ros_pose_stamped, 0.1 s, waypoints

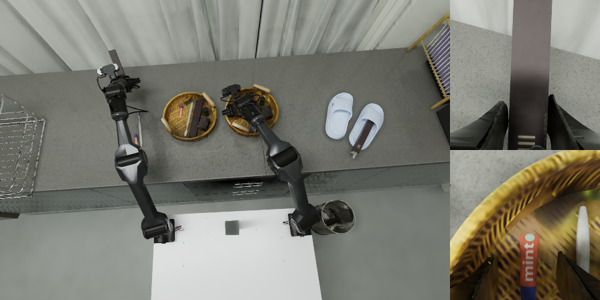R 502 -53 25, 40 12 -91, 27 -96 -1, 43. L 618 433 131, 73 21 -65, 29 -96 1, 27. Camera -43 -8 1017, 33 2 -94, -5 -100 -3
right_pose: {position: {x: 0.5021, y: -0.0533, z: 0.0249}, orientation: {x: -0.969, y: -0.131, z: -0.210, w: 0.031}}
right_gripper: {position: 0.0434}
left_pose: {position: {x: 0.6179, y: 0.4325, z: 0.1308}, orientation: {x: -0.898, y: -0.133, z: -0.416, w: 0.058}}
left_gripper: {position: 0.0273}

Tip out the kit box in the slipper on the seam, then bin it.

right_pose: {position: {x: 0.5090, y: -0.1137, z: 0.0999}, orientation: {x: -0.964, y: -0.086, z: -0.249, w: 0.027}}
right_gripper: {position: 0.0444}
left_pose: {position: {x: 0.6178, y: 0.4327, z: 0.1319}, orientation: {x: -0.898, y: -0.134, z: -0.415, w: 0.059}}
left_gripper: {position: 0.0252}
